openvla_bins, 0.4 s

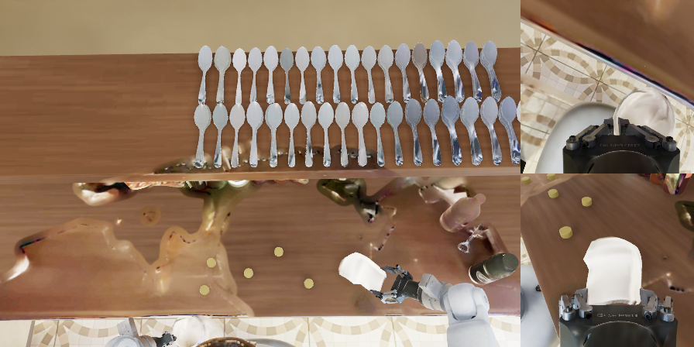R 356 329 1328, -58 -1 82, 53 -76 36, 75. L -275 523 1354, 26 20 94, 85 -51 -12, 8. Camera 1380, 0 -43 -91

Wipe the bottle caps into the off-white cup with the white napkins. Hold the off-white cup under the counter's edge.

128 128 128 128 128 128 85 174 118 135 130 145 144 0
